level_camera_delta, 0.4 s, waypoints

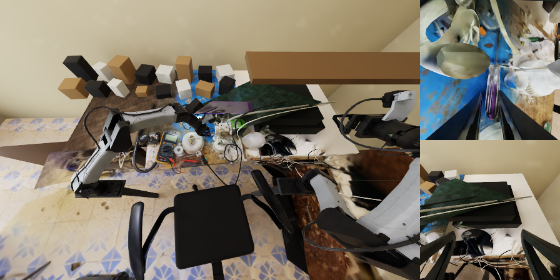R 495 342 264, -2 54 84, 100 0 2, 98. L -4 638 370, 59 80 -7, 39 -36 -85, 27. Camera 657, 1 89 45, 100 -1 0

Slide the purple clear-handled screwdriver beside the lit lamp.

R500500500 L500502494499500501473
